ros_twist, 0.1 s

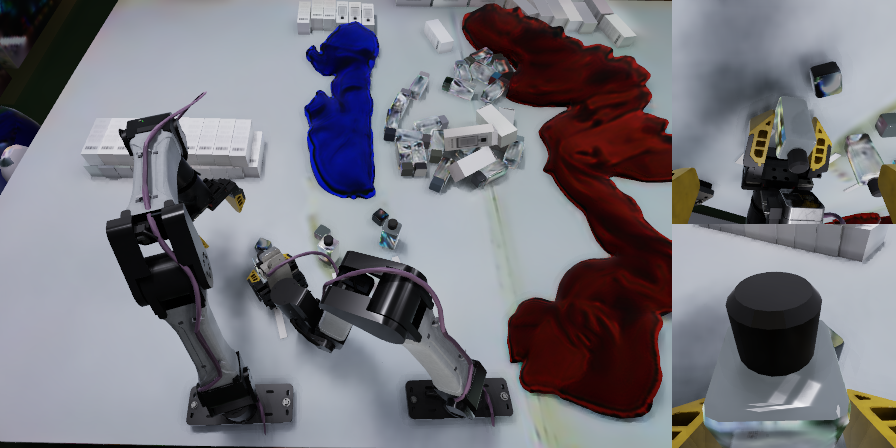R 284 177 29, 79 54 -30, 57 -82 3, 54. L 323 258 153, -12 -29 -95, 79 -60 9, 93. Camera -109 31 867, 52 -1 -86, -2 -100 0

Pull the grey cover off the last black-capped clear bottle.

right_twist: {linear: {x: 0.000, y: 0.000, z: 0.000}, angular: {x: 0.00, y: 0.00, z: 0.00}}
right_gripper: {position: 0.054}
left_twist: {linear: {x: 0.000, y: -0.004, z: 0.000}, angular: {x: 0.00, y: 0.00, z: 0.00}}
left_gripper: {position: 0.094}
